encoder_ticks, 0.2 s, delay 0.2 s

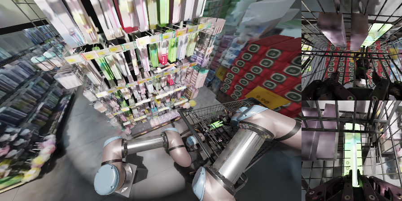R joints 55 -19 73 -139 -79 24, 689 -548 523, 4 20 -98, 84 52 14, 14. L joints 26 14 43 -231 -83 0, 537 -441 621, 53 -84 -8, 84 54 0, 88. Camera 106 19 1564, 59 25 -77, 24 -96 -13
2678,1833,2881,463,1150,2318,14,2339,2202,2539,-585,1104,2047,88

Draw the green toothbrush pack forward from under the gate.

2672,1840,2859,480,1148,2312,0,2339,2202,2539,-585,1104,2047,88
